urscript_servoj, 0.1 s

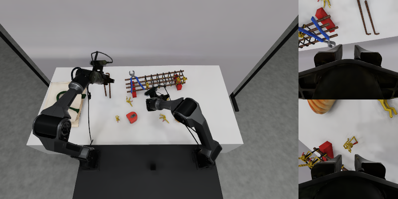R joints 45 127 -73 -57 51 64, 374 -102 98, 56 -40 -72, -20 78 -59, 24. L joints -12 88 -69 4 42 -2, 391 241 288, 54 -10 -83, 20 98 2, 24. Camera -161 3 1003, 51 -1 -86, -1 -100 1
servoj([0.7870, 2.2243, -1.2758, -0.9879, 0.8933, 1.1227]) # right
rq_move(193) # right
servoj([-0.2127, 1.5369, -1.2018, 0.0630, 0.7313, -0.0309]) # left
rq_move(193) # left

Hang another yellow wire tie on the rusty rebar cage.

servoj([0.7928, 2.2329, -1.2684, -1.0057, 0.9162, 1.1417]) # right
rq_move(190) # right
servoj([-0.1468, 1.5149, -1.1986, 0.0311, 0.7078, -0.0142]) # left
rq_move(190) # left
